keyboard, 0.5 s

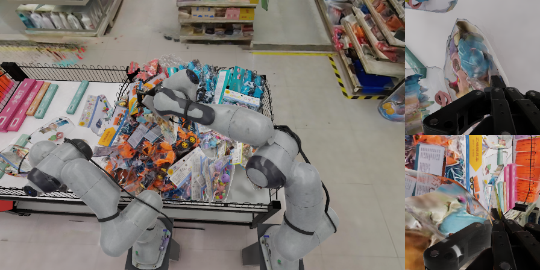R -301 824 650, -76 64 9, -62 -76 17, 0. L -823 1255 561, -2 65 76, 10 75 -65, 1. Camera 1343, -1 86 51, 100 1 0

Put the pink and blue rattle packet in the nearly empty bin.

R> x1 L> x1
